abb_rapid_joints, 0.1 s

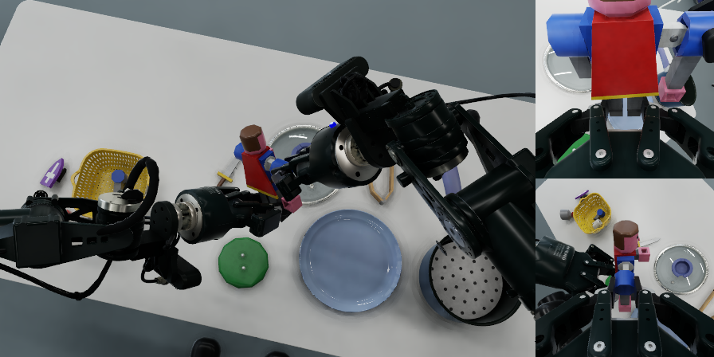R joints 109 -19 -15 64 -70 54 28, 415 -13 317, 6 49 -87, 79 -56 -26, 26. L joints -72 29 -2 -100 -135 7 -24, 388 -1 210, 40 -65 -64, -36 -76 54, 43. Camera 205 -28 992, 27 5 -96, 19 -98 0
T_ROB_R: MoveAbsJ [109.4,-18.7,-14.6,63.6,-70.1,54.3,27.6], vmax, fine, tool0;
T_ROB_R: g_MoveTo 25.8;
T_ROB_L: MoveAbsJ [-72.1,29.3,-1.7,-100.3,-134.8,7.1,-23.7], vmax, fine, tool0;
T_ROB_L: g_MoveTo 43.1;

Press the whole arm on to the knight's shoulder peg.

T_ROB_R: MoveAbsJ [110.6,-16.3,-17.8,61.9,-68.5,52.6,28.4], vmax, fine, tool0;
T_ROB_R: g_MoveTo 0.0;
T_ROB_L: MoveAbsJ [-72.1,29.3,-1.7,-100.3,-134.8,7.0,-23.7], vmax, fine, tool0;
T_ROB_L: g_MoveTo 0.4;
